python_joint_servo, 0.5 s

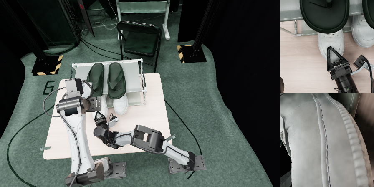R joints 70 139 85 36 47 106, 315 284 69, 91 36 -22, -22 -4 -98, 63. L joints 10 76 98 -82 0 12, 279 278 315, 49 8 -87, -1 -99 -10, 98. Camera -89 42 995, 51 -3 -86, -8 -100 -1
right.servo_j([1.225, 2.433, 1.482, 0.635, 0.817, 1.852])
right.gripper.move(0.063)
left.servo_j([0.167, 1.332, 1.719, -1.437, -0.001, 0.210])
left.gripper.move(0.098)

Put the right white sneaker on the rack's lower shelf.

right.servo_j([1.174, 2.633, 1.802, 0.488, 0.909, 1.907])
right.gripper.move(0.033)
